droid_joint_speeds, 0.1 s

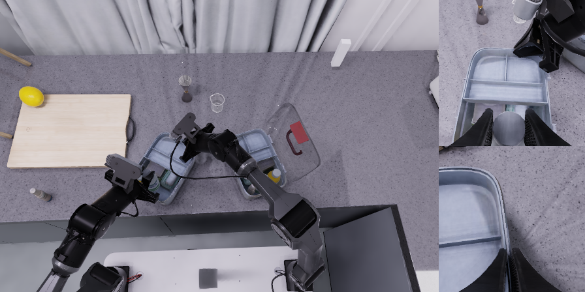R joints 38 111 -98 11 44 -20, 396 55 92, 36 49 -79, 79 -61 -1, 3. L joints -29 57 -60 0 46 -1, 259 155 205, 67 -37 -64, -47 -88 1, 25. Camera -1 0 1013, 38 -5 -92, -4 -100 4

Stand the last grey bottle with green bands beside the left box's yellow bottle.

[0.00, 0.00, 0.00, 0.00, 0.00, 0.00, 1.00, 0.00, -0.05, 0.62, -0.02, -0.57, 0.03, 1.00]
